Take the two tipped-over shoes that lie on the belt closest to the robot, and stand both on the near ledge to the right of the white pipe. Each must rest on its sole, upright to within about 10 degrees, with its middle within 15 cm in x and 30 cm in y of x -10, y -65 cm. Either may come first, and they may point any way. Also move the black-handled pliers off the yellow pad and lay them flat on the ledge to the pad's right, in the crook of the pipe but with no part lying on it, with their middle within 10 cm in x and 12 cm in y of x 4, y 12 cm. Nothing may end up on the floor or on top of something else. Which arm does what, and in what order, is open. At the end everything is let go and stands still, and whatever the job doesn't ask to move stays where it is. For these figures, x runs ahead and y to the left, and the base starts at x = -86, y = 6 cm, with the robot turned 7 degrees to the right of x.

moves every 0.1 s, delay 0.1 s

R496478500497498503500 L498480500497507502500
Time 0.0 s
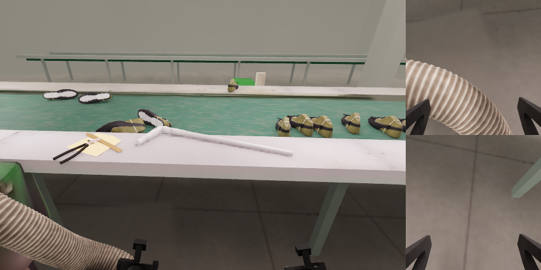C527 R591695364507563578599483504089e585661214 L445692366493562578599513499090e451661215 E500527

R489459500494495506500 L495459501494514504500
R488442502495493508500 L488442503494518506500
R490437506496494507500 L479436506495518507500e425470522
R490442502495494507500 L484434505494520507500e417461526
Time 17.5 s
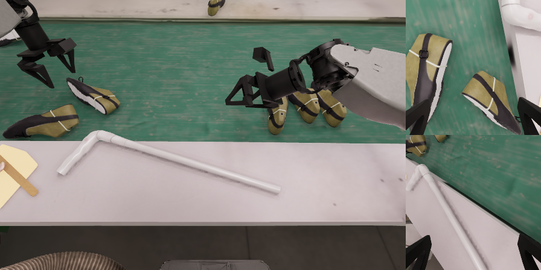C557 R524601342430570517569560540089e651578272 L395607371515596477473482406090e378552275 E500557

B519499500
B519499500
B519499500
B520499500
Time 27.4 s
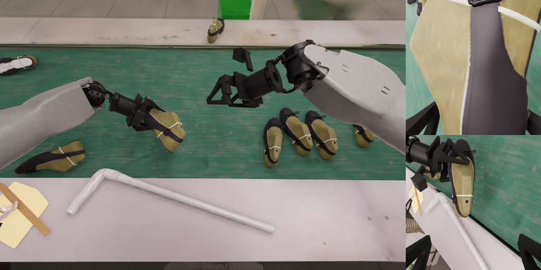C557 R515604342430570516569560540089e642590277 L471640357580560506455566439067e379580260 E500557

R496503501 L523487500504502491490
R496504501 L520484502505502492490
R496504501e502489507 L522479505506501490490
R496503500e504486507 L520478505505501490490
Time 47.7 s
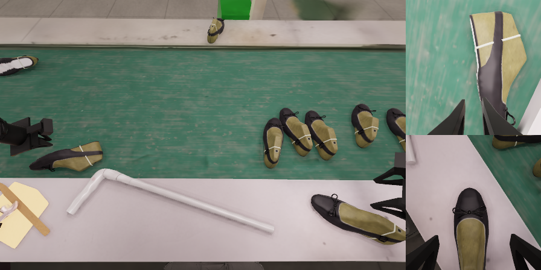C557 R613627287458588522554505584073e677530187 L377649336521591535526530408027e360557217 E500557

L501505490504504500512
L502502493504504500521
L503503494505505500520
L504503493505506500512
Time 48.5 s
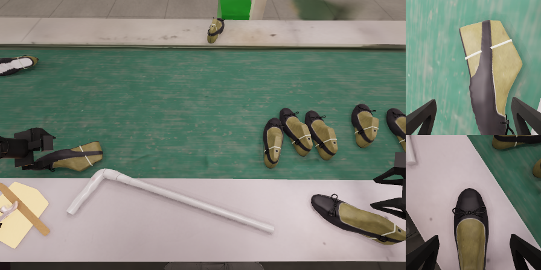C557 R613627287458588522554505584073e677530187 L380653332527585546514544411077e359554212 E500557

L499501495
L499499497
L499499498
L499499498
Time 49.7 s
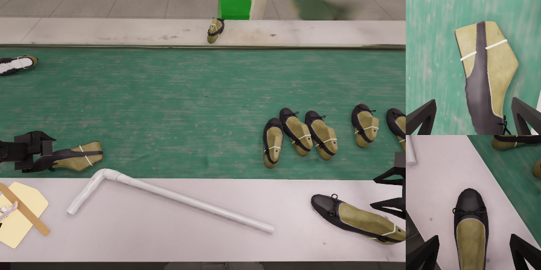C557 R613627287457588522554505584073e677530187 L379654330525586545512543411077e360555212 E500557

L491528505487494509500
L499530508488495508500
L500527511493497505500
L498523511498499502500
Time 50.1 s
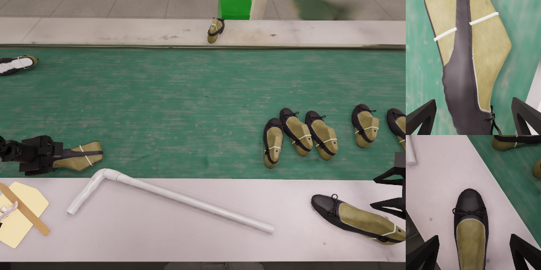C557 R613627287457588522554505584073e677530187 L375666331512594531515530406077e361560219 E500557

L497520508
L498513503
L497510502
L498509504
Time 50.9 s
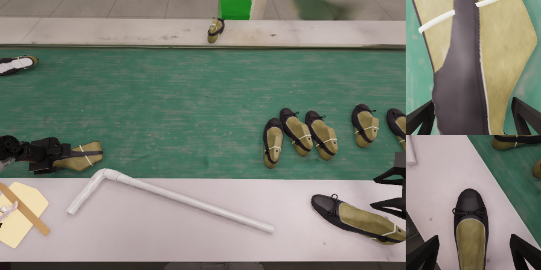C557 R613627287457588522554505584073e677530187 L373674335512594532515530406077e362566224 E500557

L498508502
L499506502
L501504501
L501501501
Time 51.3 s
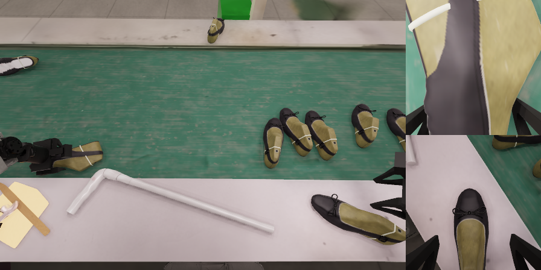C557 R613627287457588522554505584073e677530187 L372677335511594532515530406077e363567226 E500557

hold
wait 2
L501501501499500500495
L500501501499500500495
L500500501500499500460
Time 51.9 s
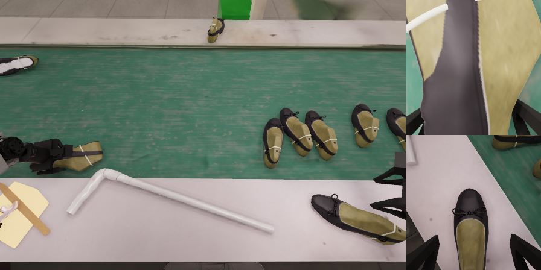C557 R613627287457588522554505584073e677530187 L372678335511595530515529405072e363568226 E500557

L500499502501499500460
L500498503501500500460
L500497503501500500460
L500498503501500500460
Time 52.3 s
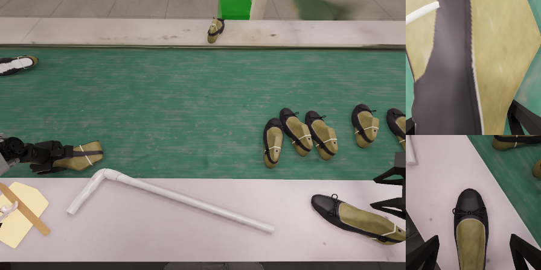C557 R613627287457588522554505584073e677530187 L372678335511595530515528405067e363568226 E500557

L500498502
L500498502
L500498502
L500499502
hold
L500496501
L500494502
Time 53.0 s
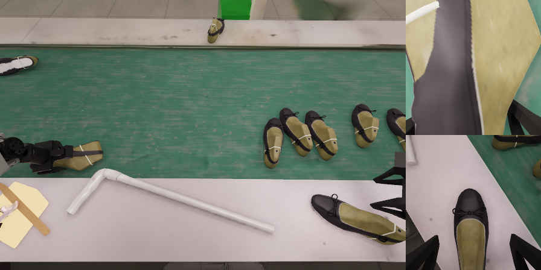C557 R613627287457588522554505584073e677530187 L372678335512595530515529405067e363568226 E500557

L500491502
L499488502
L500484501
L501480504
L501481506
L497483507
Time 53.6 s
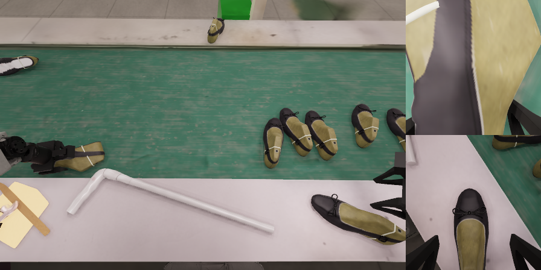C557 R613627287457588522554505584073e677530187 L374677334512595528514527405067e363568226 E500557

L495486506
L496487505
L497488505
L498489504
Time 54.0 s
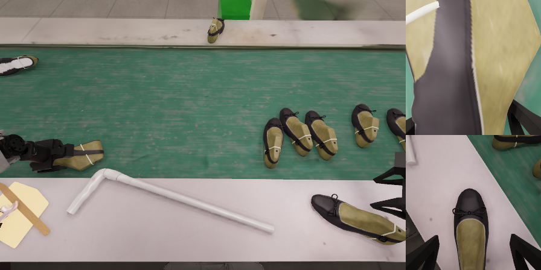C557 R613627287457588522554505584073e677530187 L373675335511595529514527405067e363567226 E500557

L499493503
L501497500
hold
hold
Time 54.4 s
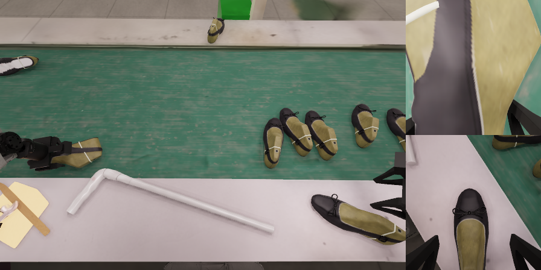C557 R613627287457588522554505584073e677530187 L373673336511595530514528405067e363567226 E500557

hold
hold
hold
R490496506499501502517 L505485500500498498490
R481494512498502503517 L510471501499496497490
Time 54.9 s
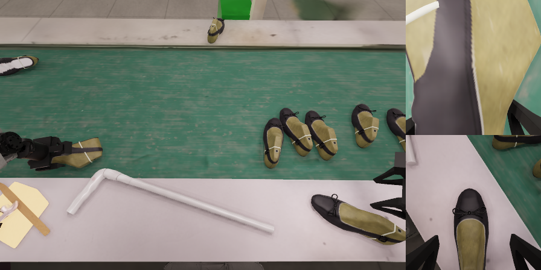C557 R612626287457587522555506584080e677532188 L374673335512595529515527405067e362566225 E500557

R474492517498502503510 L513460503500496496490
R481495512498501502500 L507468507502497498490
R481495511498502503500 L507470504501497497490
R480494512497503503500 L510471499498496497490
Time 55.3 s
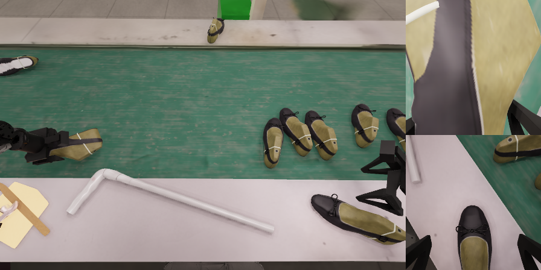C557 R604625293454586521557511581089e679537195 L378660337515594530521527406067e361562222 E500557

R476492516498503503500 L513464500498496496490
R481494512 L509469506501497497490
R481494511498501502500 L514472507501495495490
R479493514497503502500 L520476502499493494490
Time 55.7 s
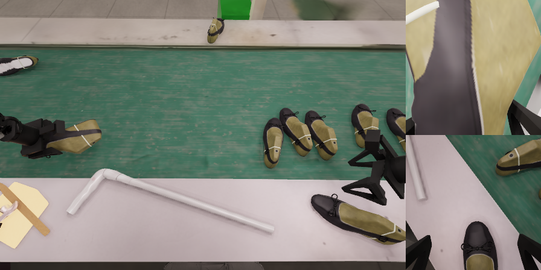C557 R596623297452585520559515579089e680543202 L383649338519594530528524407067e361559221 E500557

R473491519497503503500 L528473500498493492490
R481495511498501502500 L520479503500496494490
R481495512498502502500 L521487505500494493490
R477492516497504503500 L527495504498491491490
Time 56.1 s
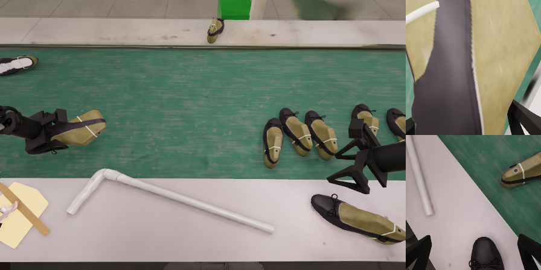C557 R588620302450585519562520576089e680550210 L392642338525592530538519410067e360558220 E500557

R475491517498502503500 L529497502498492491490
R471491517498501504500 L536497503498493490490
R472492518496503503500 L537498504498491489490
R476492518497503503500 L533499503498492490490
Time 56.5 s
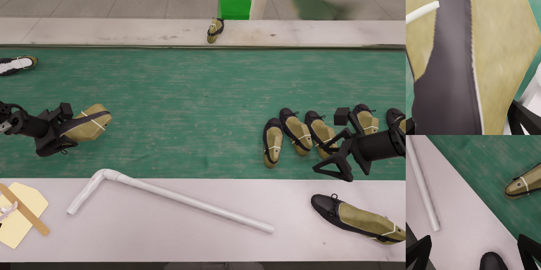C557 R578617309447583518565526572089e679556220 L402641339533589532554510416067e361559221 E500557

R471491517497502504500 L536499502498493490490
R471492517496503503500 L538499502497491489490
R475492517498503502500 L535499503498493490490
R471491516498502504500 L536499502498494490490
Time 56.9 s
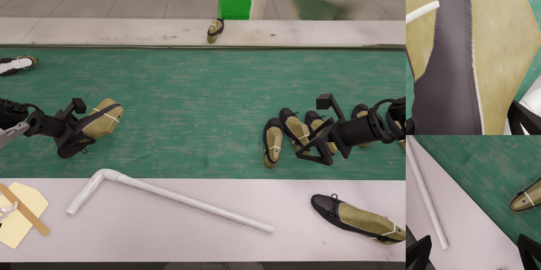C557 R567614316444581517566531568089e676563231 L416641340541585534564500423067e361561223 E500557

R472492518496503504500 L538499503498492489490
R476492517497503503500 L535498501498493490490
R472491517498502503500 L537498501498493489490
R471491518497503503500 L540498502498492488490
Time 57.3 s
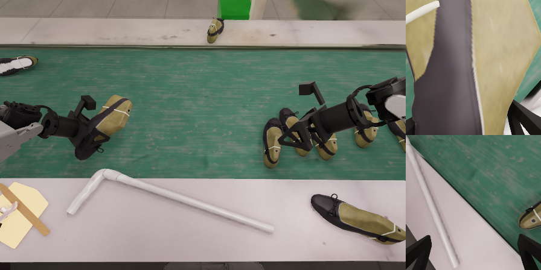C557 R558612322441579517568537563089e672569243 L425640341546580538573490433066e362563225 E500557

R473491516497502503500 L537498501498494489490
R472491517497502504500e487498531 L540498500498494489490e504515507
R471490518497503504500e486494532 L542497502498492487490e505517507
R475490520498504503500e487492530 L540499502498491488490e505516507
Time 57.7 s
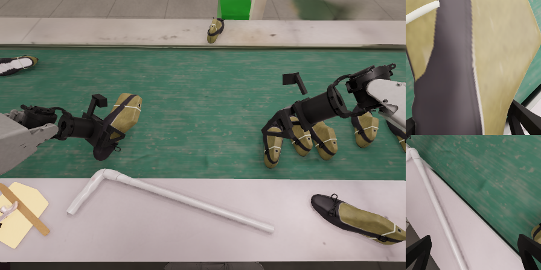C557 R549611327439578514569544558089e666572253 L437638344551575543578481441066e363566228 E500557

R470484523499503503500 L546504497496491486490
R468485522498503504500 L549505495496492485490
R473491517497503503500 L543499498498495487490
R473493516497503503500e484493527 L541495501500494488490
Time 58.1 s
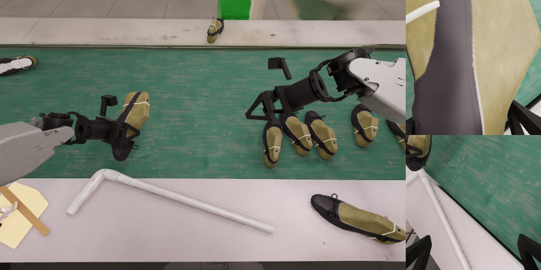C557 R537605336436575516569548554089e661570264 L451640343556569547582465454066e364571230 E500557

R471493517497503503500e482490528 L541494504500492487490
R475489520498503503500 L538494502499493488490
R471483521499503504500 L540495501499494488490
R470489519497503504500 L544495502499492487490
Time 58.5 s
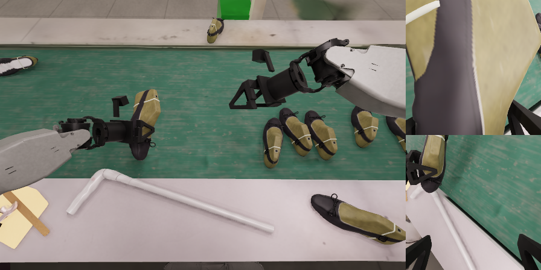C557 R527602342433572515569554548089e654570274 L461640345556563553583455466066e367577233 E500557

R475493516497503503500 L542493501500494488490
R473496515497503502500e480495522 L544493499500495487490
R473498515497503502500e477512519 L541493500500494487490e513527508
R474497514498502502500 L537494502500493488490e514527507
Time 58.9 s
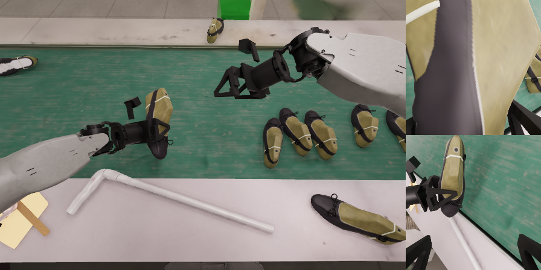C557 R518601349432571516570558543089e647572281 L474639347558556559579443478066e370583237 E500557

R481499507498501502500 L529496499500497492490e510519505
R486512500e482532503 L528498495499498492490
R488517499e487522503 L525495496500498493490
R488516501 L524492499501498493490
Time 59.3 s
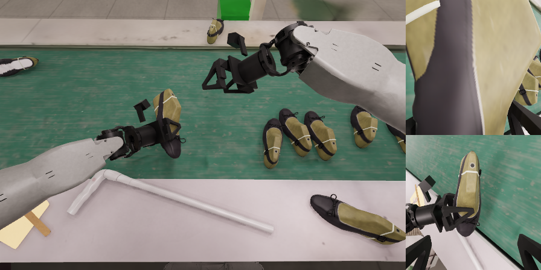C557 R507606353430570516569560541089e634584286 L476644348557553562576436485066e369594239 E500557

R489509502499500500500 L521492500502499494490
R492502503 L521491500502500493490
R494503503 L519492499502500494490
R494504503 L517492499501499495490
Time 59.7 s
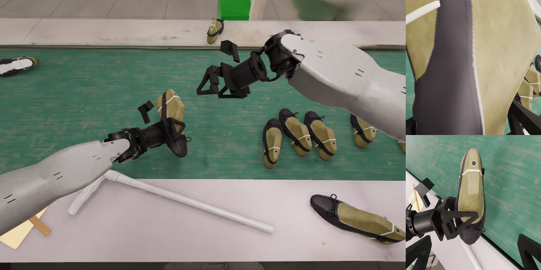C557 R503609353430570515569560540089e631587287 L480644348557551564573433488066e371597240 E500557

R493504502e498496505 L517492500502499495490
R493503503e498495505 L518490499502500494490
R497503502 L516490498502501495490
R499497503 L512491498502502497490
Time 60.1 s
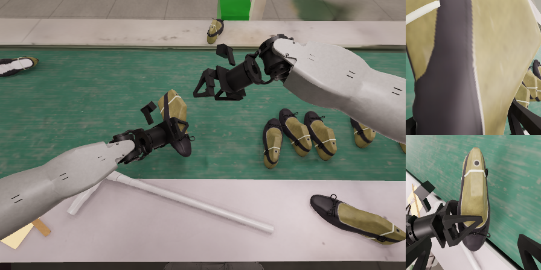C557 R501611354430570514569560540089e630587288 L483644349557550565572431491066e372599241 E500557

R501497501 L510491499503502497490
R501499501 L509491499503502497490
L509491499503502497490
L509491500503502498490
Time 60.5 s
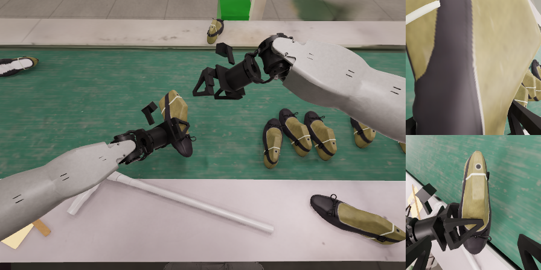C557 R501611354430570515569560540089e630587288 L483644348557549565571430490066e372600241 E500557

L507493499
L505494499
L502496500
L500498501
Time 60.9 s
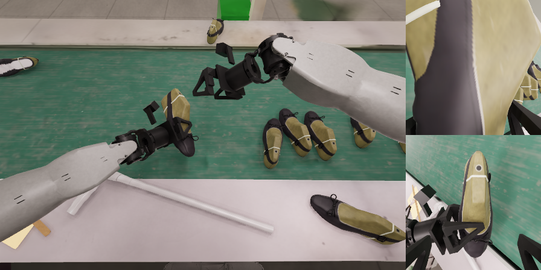C557 R501611354430570515569560540089e629587288 L485642348559548565570430488066e372600241 E500557

L500498501
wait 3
R491510501500500502500
R483522502499500503500
R479530500498500503500
R476535497497500502500
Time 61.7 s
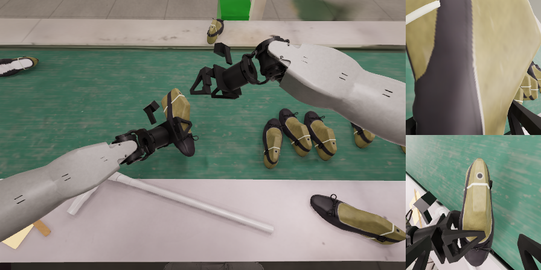C557 R497616356428567516567562540089e627590289 L485642348559548565570430488066e372600241 E500557

R476531499
R477526501
R484516499499499501500
R486511500
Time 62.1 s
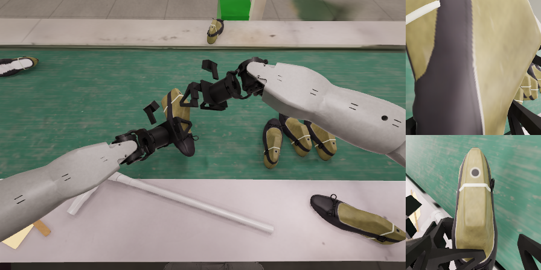C557 R488626356427566514566564539089e620596290 L485642348559548565570430488066e372600241 E500557

R488511501
R489512503
R488510499e488509501
R490509498e490509500
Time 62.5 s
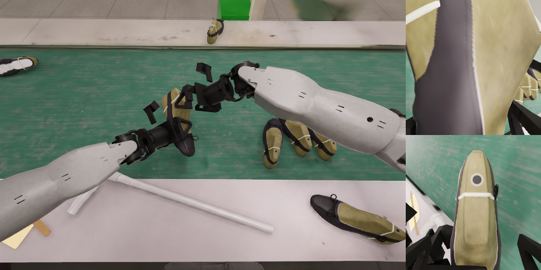C557 R485629357426566515566564539089e617598291 L485642348559548565570430488066e372600241 E500557

R492509498
R494507500
R494505500
R494505500
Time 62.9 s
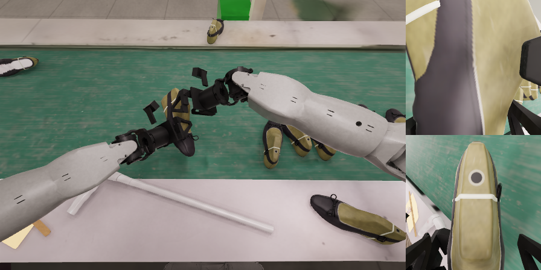C557 R482632357427566515566564539089e614601291 L485642348559548566570430488066e372600241 E500557

R494504500
R496503499499500500460
R498502499499500500460
R500501499500500500460
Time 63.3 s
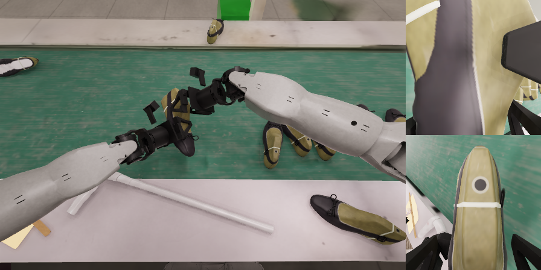C557 R481633358427566515566564539055e613601292 L485642348559547566570430488066e372600241 E500557

R499500498500500500460
R499500498499500500460
R499500498499500500460
R499500498499500500460
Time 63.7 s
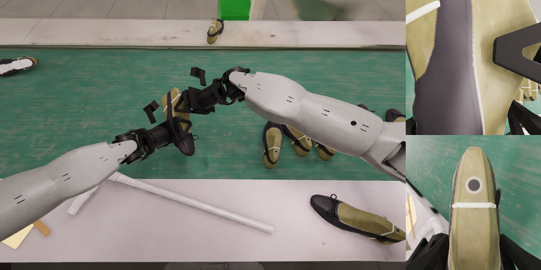C557 R482633359427566515566564539052e613601292 L485642349559547566570430488066e372600241 E500557

hold
hold
hold
hold
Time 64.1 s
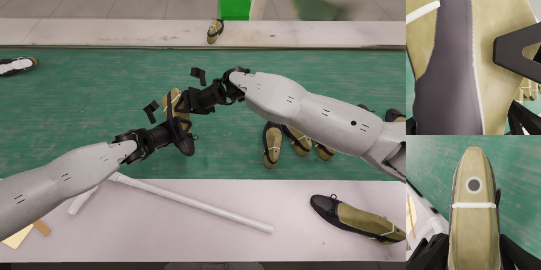C557 R482633359427567515566564538052e613601292 L485642349559548566570430488066e372600241 E500557

L500499499500500500514
L500499499500500500512
L500499500500500500512
R499496500
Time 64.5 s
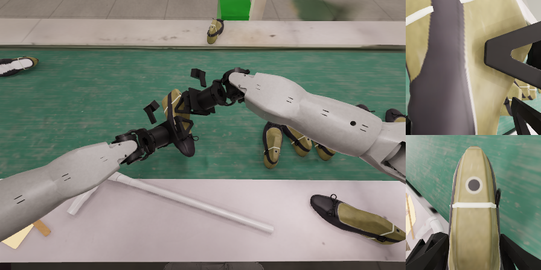C557 R482634358427567515567564538052e613601292 L485642348559547566570429487078e372600241 E500557

R499496500
R499496500
R499497500
R499497500
R499498500
R499497500
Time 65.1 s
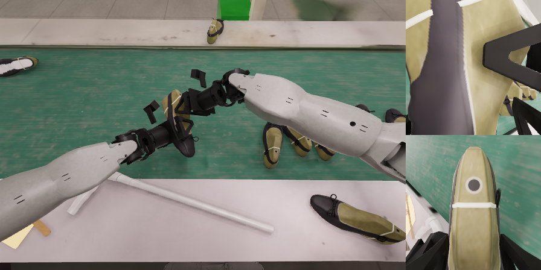C557 R482635358427567515567564538052e613602291 L485642348559547566570430488079e372600241 E500557

R500497499
R500497499
R499497499
R499498499
R500498499
R500498499
R500497500
R499498500
R499498500
R499498500
R499498500 L500499500500500500512
R499498500 L500499499500500500512
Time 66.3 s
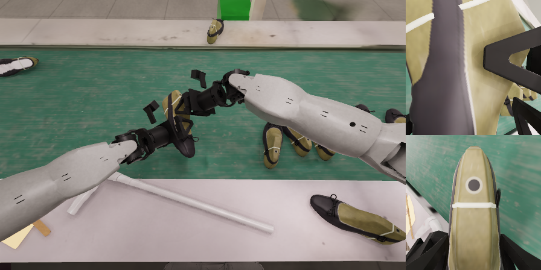C557 R482635358428567515567564538052e613602291 L485642349559547566570430487083e372600242 E500557

R499497500 L500500499499500500507
R500496502 L500502498
R500496502 L500501498
R500496501 L500501498
R500497501 L491494488
R500497502 L482487479
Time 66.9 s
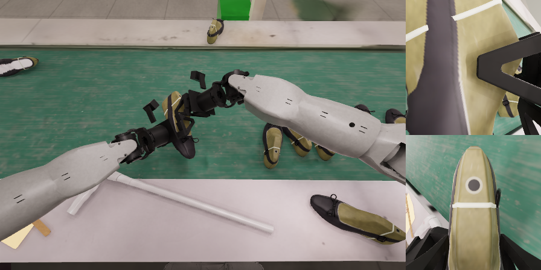C557 R482636357427567514567564538052e612602291 L485641348559547566570430488090e371598240 E500557

R501497503 L478481471
R503500505 L483485481
R503501504 L481490481
R502499502 L476493478499500502500
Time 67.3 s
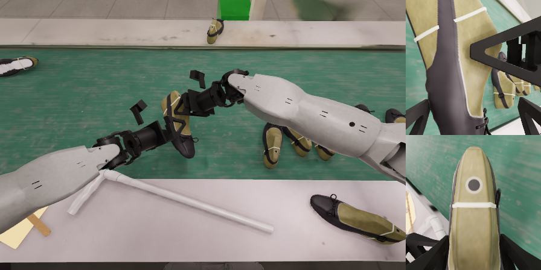C557 R482636358428568514567564538052e612602291 L478632342560545567569429486091e364588233 E500557

R500497499 L473494471498501503500
R500497499 L474499481498499504500
R513497494501498499490 L472503484497500505495
R526496488502497498490 L470504483497501505495
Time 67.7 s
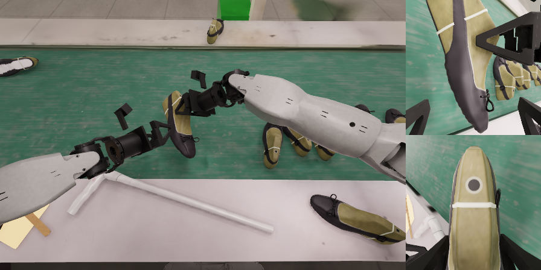C557 R482635357428568514567564539052e615601290 L469630334558548566572432486088e359577226 E500557

R537496485502496497490 L465505478496502507500
R531500494502499496490 L469507485496501506500
R530500495502499496490 L470507485496501506500
R530498489502498497490 L469507482496502506500
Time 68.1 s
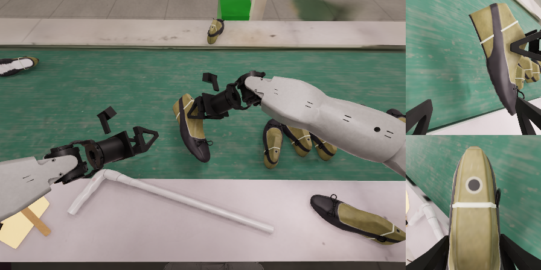C557 R495635354430570515569559542052e624599286 L459630329557553563576436485085e356566219 E500557

R534495483501496497490 L464507479496502508500
R528498491501498497490 L469507485497500507500
R530500495502499496490e523481491 L470506486497501506492
R531498491503498496490e526478489 L469506482497503506492
